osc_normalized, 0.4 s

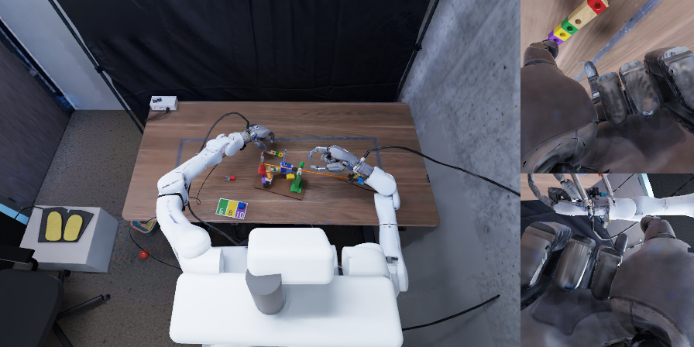R 435 -137 318, -11 91 -41, -95 -21 -21, 25, tips -51 -148 238, -47 -179 238, -25 -147 137, -3 -149 133, 15 -155 126. L 664 19 96, -2 -23 -97, 96 -27 5, 39, tips -75 142 228, -74 191 228, -35 153 129, -16 156 127, 5 164 120. Camera -160 41 1321, 48 2 -88, -1 -100 -2

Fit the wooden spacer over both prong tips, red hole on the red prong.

[0.001, -0.001, -0.003, 0.000, 0.000, 0.000, 0.43, 0.000, 0.000, 0.000, 0.000, 0.000, 0.000, 0.000, 0.000, 0.000, 0.000, 0.000, 0.000, 0.000, 0.000, 0.000, 0.037, -0.044, -0.113, 0.074, -0.011, 0.001, 0.10, 0.000, 0.000, 0.000, 0.000, 0.000, 0.000, 0.000, 0.000, 0.000, 0.000, 0.000, 0.000, 0.000, 0.000, 0.000]
